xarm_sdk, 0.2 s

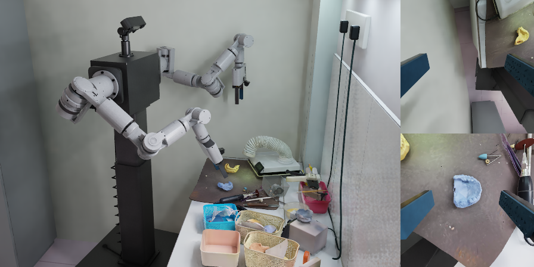R 464 -19 96, 34 28 -90, 64 -77 0, 82. L 424 426 315, 3 2 -100, 4 -100 -1, 94. Camera 942 -1615 884, -32 88 -34, 94 34 0
right.set_servo_cartesian([463.6, -18.5, 95.8, -179.9, -26.2, 39.8])
right.set_gripper_position(745)
left.set_servo_cartesian([423.7, 425.9, 315.5, -179.2, -1.8, 2.2])
left.set_gripper_position(850)

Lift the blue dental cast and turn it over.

right.set_servo_cartesian([466.3, -17.0, 88.5, -180.0, -26.2, 40.7])
right.set_gripper_position(740)
left.set_servo_cartesian([423.7, 425.9, 315.5, -179.1, -1.8, 2.2])
